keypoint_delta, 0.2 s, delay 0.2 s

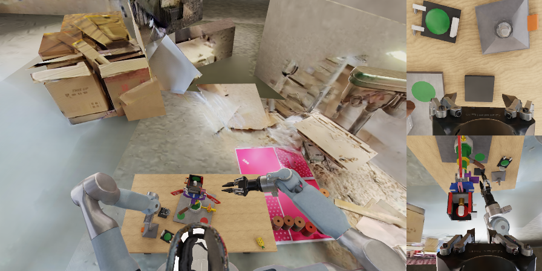R 121 896 476, -85 50 15, -18 -2 -98, 22. L -230 1280 513, 8 96 26, -97 1 25, 82. Camera 1676, 2 74 68, 100 -2 0

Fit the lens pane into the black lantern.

R500500500501501504499500495 L501519504496501501504500497
